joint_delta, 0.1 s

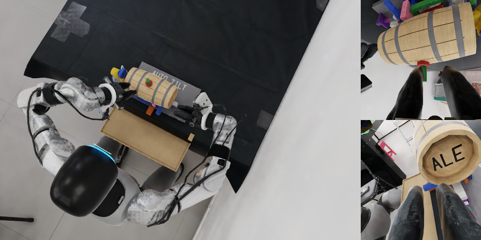R joints -64 -48 56 38 58 20 80, 306 -59 133, -13 94 -32, 88 -4 -46, 15. L joints -46 66 -16 -33 48 -53 -60, 277 99 193, 61 -32 -72, 37 92 -10, 21. Camera 101 -177 1220, 16 9 -98, 49 -87 0

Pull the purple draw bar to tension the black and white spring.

R476493534479441494473499 L627490540438555549503501
